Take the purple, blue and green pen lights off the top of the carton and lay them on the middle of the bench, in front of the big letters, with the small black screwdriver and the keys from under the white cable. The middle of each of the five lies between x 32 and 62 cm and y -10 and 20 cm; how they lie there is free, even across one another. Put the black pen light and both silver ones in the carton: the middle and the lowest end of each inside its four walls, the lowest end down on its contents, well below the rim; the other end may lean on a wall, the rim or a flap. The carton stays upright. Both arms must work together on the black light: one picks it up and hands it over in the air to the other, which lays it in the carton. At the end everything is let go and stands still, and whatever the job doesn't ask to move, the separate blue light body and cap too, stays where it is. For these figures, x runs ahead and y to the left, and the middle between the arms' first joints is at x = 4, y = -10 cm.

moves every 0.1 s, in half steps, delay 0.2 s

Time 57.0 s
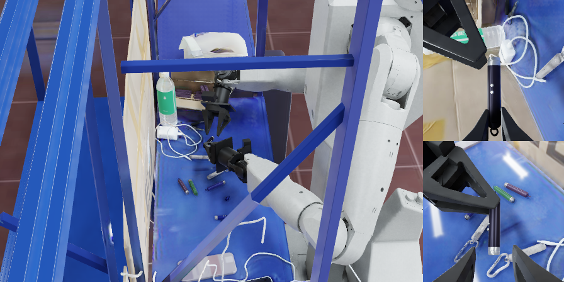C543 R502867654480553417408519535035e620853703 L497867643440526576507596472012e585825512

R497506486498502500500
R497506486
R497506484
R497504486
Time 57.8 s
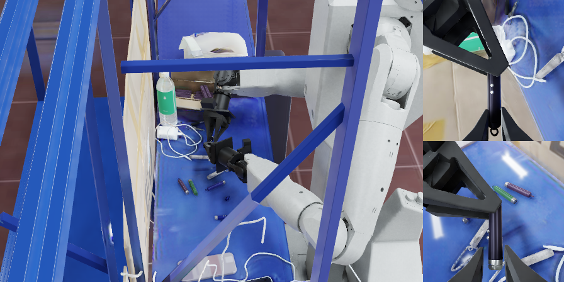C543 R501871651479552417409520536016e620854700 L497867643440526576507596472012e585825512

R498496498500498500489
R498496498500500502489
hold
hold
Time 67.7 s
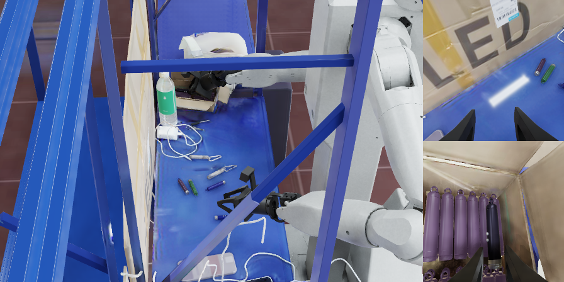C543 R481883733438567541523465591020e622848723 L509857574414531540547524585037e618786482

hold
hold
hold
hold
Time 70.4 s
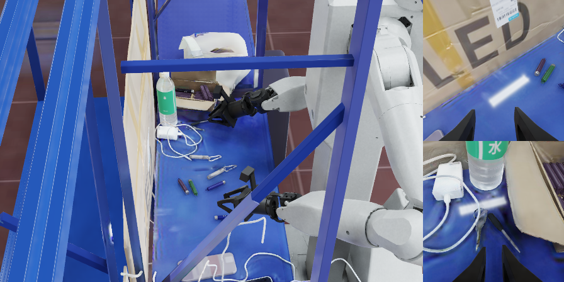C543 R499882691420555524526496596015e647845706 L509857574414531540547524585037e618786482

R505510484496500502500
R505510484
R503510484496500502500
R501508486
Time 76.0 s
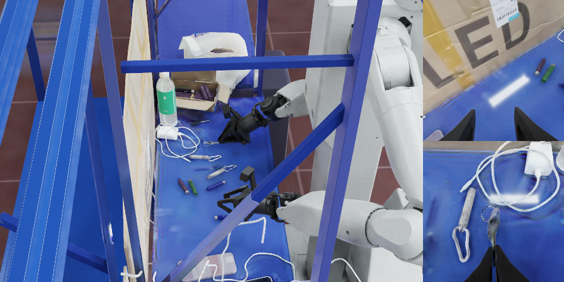C543 R508883661421561492490500600003e648843713 L509857574414531540547524585037e618786482

R510490436502464504497
R512492433500464502497
R510494436502464502497
R510494438502466502497
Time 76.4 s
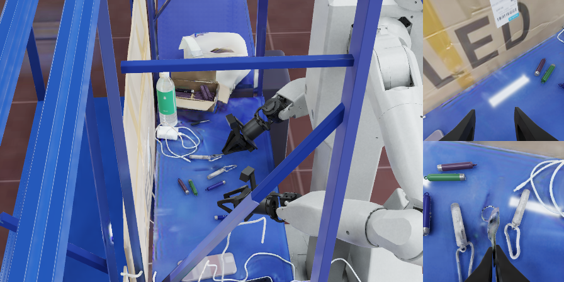C543 R511882649424560474468501595003e643842722 L509857574414531540547524585037e618786482

R510494438502466502497
R509502442502470502497
R507510448502476502497
R500508470500488502497
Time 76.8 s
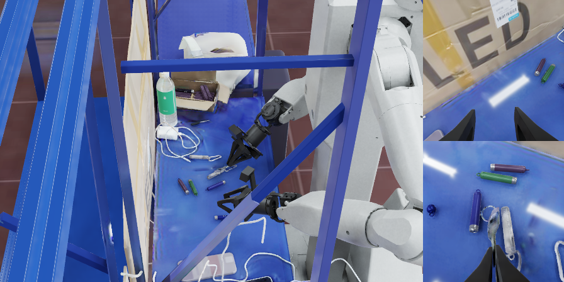C543 R515882633435560454443501582003e633843729 L509857574414531540547524585037e618786482

R499510478500494500497
R503514476500494500497
R503516476
R503508478
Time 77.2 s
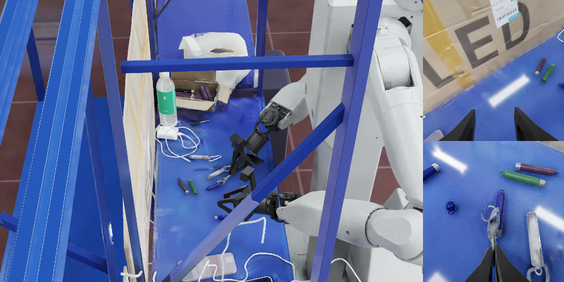C543 R517886627439561449436500577003e628844730 L509857574414531540547524585037e618786482

R501504484
R499504486500498500497
R499506488
R499506488
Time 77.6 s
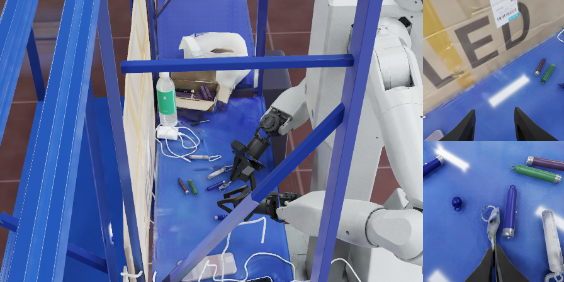C543 R518889624440561449435500576003e627845728 L509857574414531540547524585037e618786482

R501506488
R503504488
R502502492500498500521
R502502496500498498521
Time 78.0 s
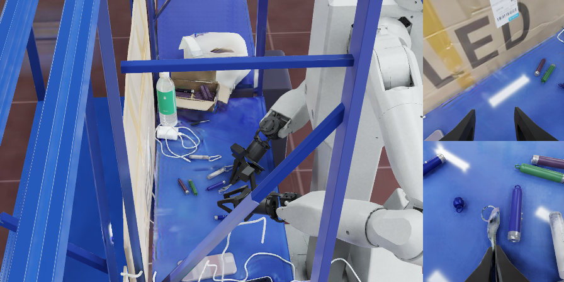C543 R517891623440561448434499576003e626846727 L509857574414531540547524585037e618786482

R502502498500498498515
R506502496
R506502496
R506502496
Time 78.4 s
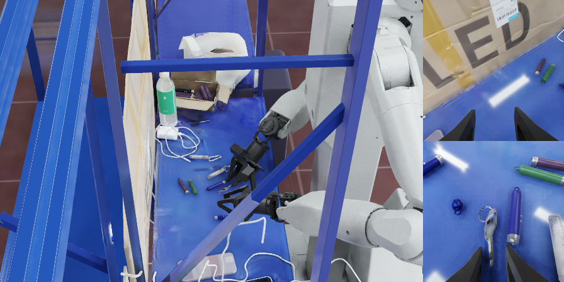C543 R517891622439561449435499576022e626846727 L509857574414531540547524585037e618786482

R504502496
R504502498
hold
hold
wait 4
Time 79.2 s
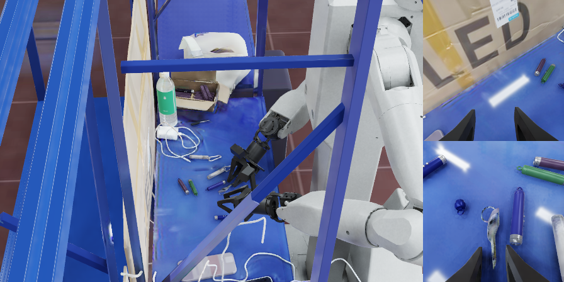C543 R517891622440561448434499575022e626846727 L509857574414531540547524585037e618786482

hold
R504478508
R507456516500502502500
R496446540496504506515
R489458555496506508515
R485478549500506508509
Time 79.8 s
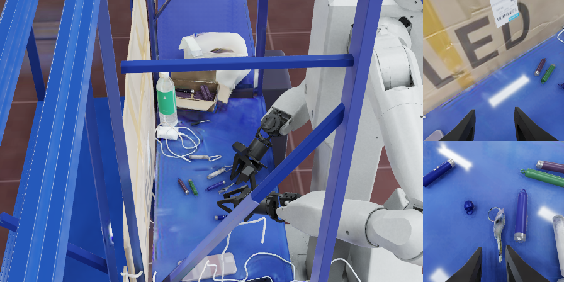C543 R519886622442561447433501574026e627845728 L509857574414531540547524585037e618786482

R486494537500506506500
R484500531496506506500
R482500531496506506500
R480502533500506504500
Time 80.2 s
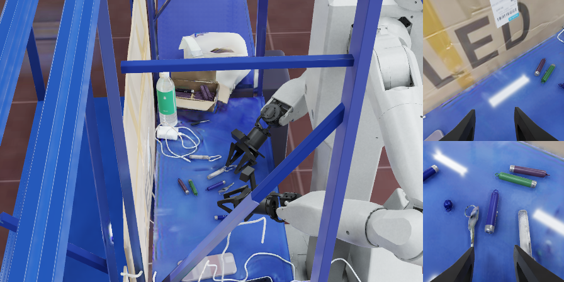C543 R517883630437558448436500577037e629842734 L509857574414531540547524585037e618786482

R487500523
R487498517500502504500
R489498517498504504500
R487500521
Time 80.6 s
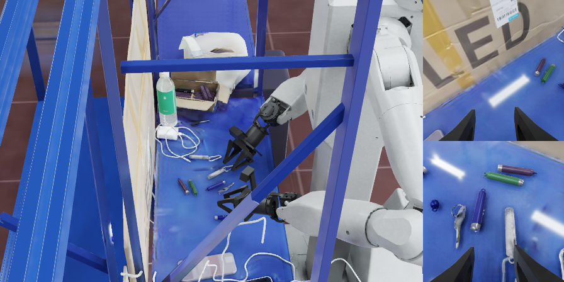C543 R515884634435556449438500578037e630842735 L509857574414531540547524585037e618786482

R489500519
R487498519500504506500
R487496519500504506500
R491498514
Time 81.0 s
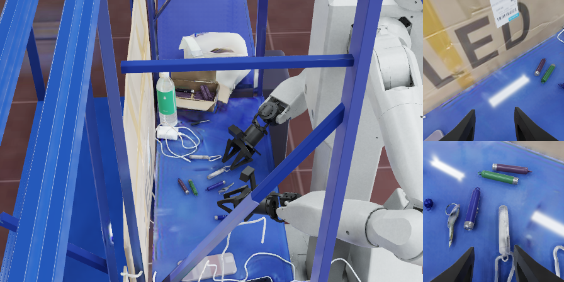C543 R513884637434555449439501579037e630841736 L509857574414531540547524585037e618786482

R493496510
R494494508
R494494508
R492494508
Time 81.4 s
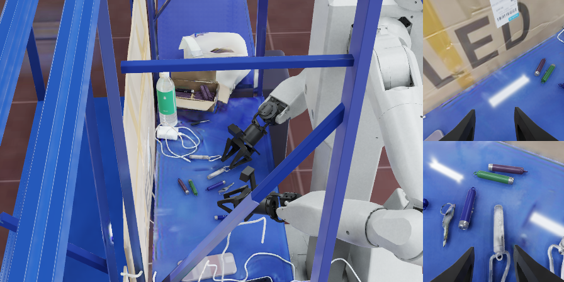C543 R513885638434555449439500579037e630841736 L509857574414531540547524585037e618786482

R494496504
R496496502
hold
hold
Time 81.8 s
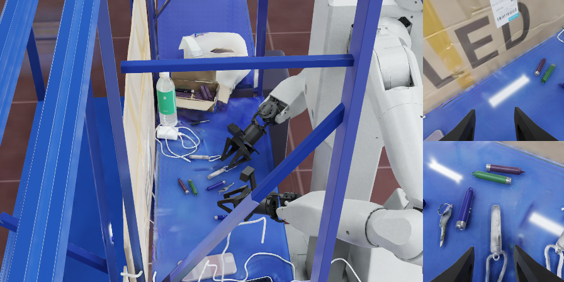C543 R512885638433555449440500580037e630841736 L509857574414531540547524585037e618786482

R486510493502500494500
R475518485507500490500
R477514487506502494500
R475504483500502498500
R483510481500500496500
R487516483
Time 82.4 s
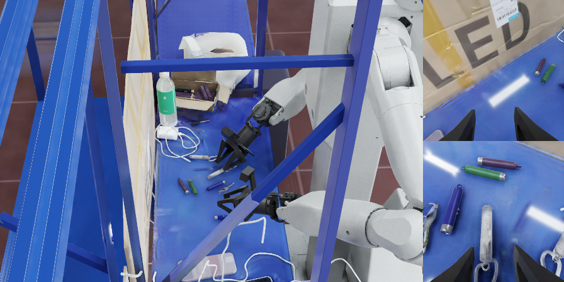C543 R509887639435559453440499580037e627843734 L509857574414531540547524585037e618786482

R485510485502500496500
R487508487
R487506487
R491510487
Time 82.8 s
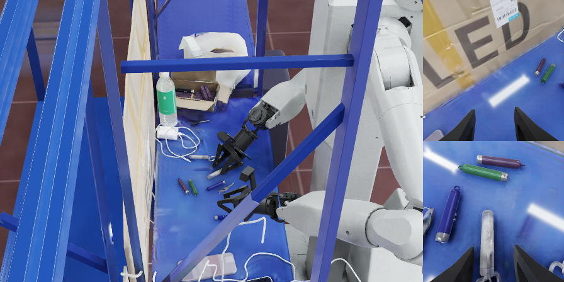C543 R506890636436561454441499581037e624845731 L509857574414531540547524585037e618786482

R491510487
R495510490
R498508492
R502510496
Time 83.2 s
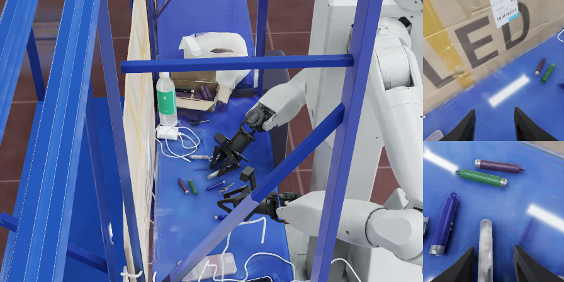C543 R503891635435561454441499581037e622846729 L509857574414531540547524585037e618786482

R504508496500500498462
R504510496500500498463
R500510502502500498478
R500510504502500498489
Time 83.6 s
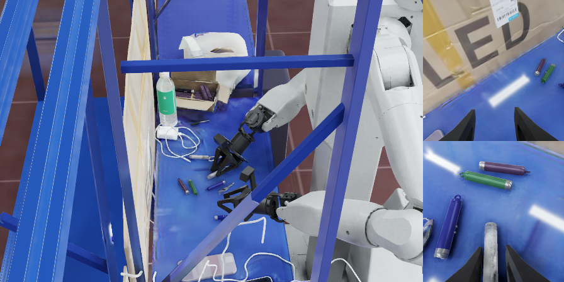C543 R504891633436560452440500580017e622846728 L509857574414531540547524585037e618786482

R502508504502500498489
R502508504502500498489
R502508504
R502508502
R502508502
R502508504
R502508504
R502508502
R502508502
R502508504
R505484512
R511460519
R510440535500508502490
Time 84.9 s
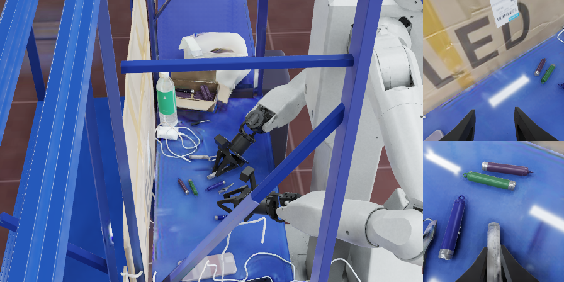C543 R504891633436561453440500580012e622846728 L509857574414531540547524585037e618786482

R509434545500512506490
R509458555502520502490
R505474560504524502490
R500480564506528502490
